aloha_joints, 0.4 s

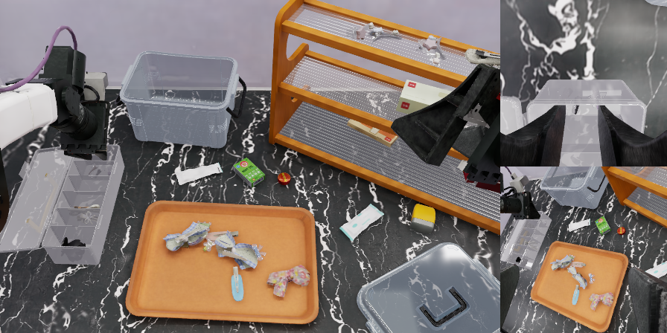R joints 5 47 63 -30 -21 27, 261 -205 362, 88 43 -21, 28 -82 -49, 92. L joints -1 124 94 -29 0 0, 504 296 50, 52 -1 -85, -1 -100 1, 26. Camera -115 -3 734, 65 0 -76, 1 -100 0
[-0.018, 2.162, 1.641, -0.513, 0.006, 0.000, 0.28, 0.084, 0.818, 1.106, -0.520, -0.369, 0.463, 1.00]

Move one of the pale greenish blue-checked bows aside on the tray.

[-0.025, 2.120, 1.821, -0.726, 0.010, 0.019, 0.44, 0.084, 0.818, 1.106, -0.520, -0.369, 0.463, 1.00]
